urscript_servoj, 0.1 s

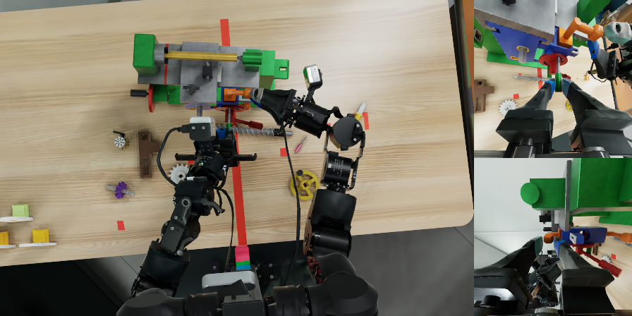R joints 28 2 18 58 84 6 -79, 398 -50 253, 47 88 0, -1 0 -100, 18. L joints -10 -6 27 109 -22 29 63, 334 6 210, 65 -35 -67, -11 -92 37, 11. Camera 175 0 1470, 8 -1 -100, -9 -100 0
servoj([0.4814, 0.0344, 0.3140, 1.0148, 1.4662, 0.1056, -1.3763]) # right
rq_move(207) # right
servoj([-0.1706, -0.0963, 0.4670, 1.9041, -0.3870, 0.5008, 1.1073]) # left
rq_move(225) # left

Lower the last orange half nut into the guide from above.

rq_move(255) # right
servoj([-0.1829, -0.0913, 0.4600, 1.8826, -0.4016, 0.4874, 1.0933]) # left
rq_move(255) # left
